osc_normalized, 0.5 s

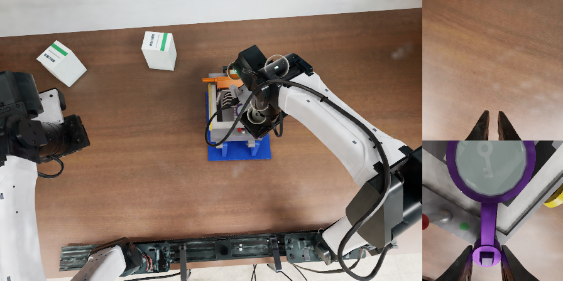R 299 -101 148, 1 -2 -100, 54 -84 3, 20. L 269 324 239, 33 11 -94, 30 -95 0, 7. Camera 61 30 791, 31 -1 -95, -7 -100 -1

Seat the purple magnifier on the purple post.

[-0.001, 0.000, 0.001, 0.002, 0.002, -0.011, 1.00, 0.000, 0.000, 0.000, 0.000, 0.000, 0.000, 0.85]
